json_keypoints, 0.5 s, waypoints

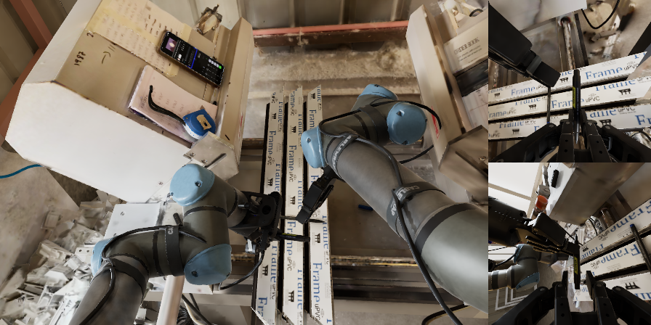R 459 18 284, -61 54 -57, 56 -21 -80, 32. L 430 83 255, 17 -41 -90, -96 16 -25, 13. Camera 3 9 1060, 61 16 -78, 9 -99 -13
{"right": {"points": [532.8, -47.0, 353.0, 444.5, 23.4, 304.9, 473.5, 12.4, 263.5]}, "left": {"points": [410.5, 132.2, 362.1, 414.4, 85.1, 250.5, 446.3, 79.9, 258.8]}}

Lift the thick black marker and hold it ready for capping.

{"right": {"points": [527.0, -43.7, 351.2, 439.1, 27.1, 302.7, 468.3, 15.5, 261.0]}, "left": {"points": [415.7, 131.2, 370.4, 429.8, 80.8, 261.9, 448.8, 78.2, 267.4]}}
